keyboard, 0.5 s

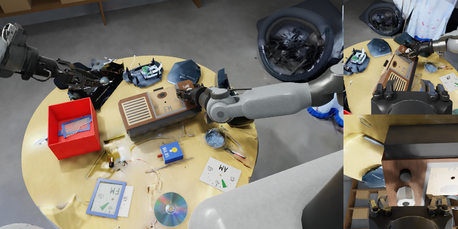R 55 760 741, -33 50 80, -92 0 -38, 73. L -229 517 534, 65 66 36, 60 -16 -78, 56. Camera 891, 0 79 62, 100 0 0

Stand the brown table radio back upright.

R> d2 r7 s5 i5 j2 x41
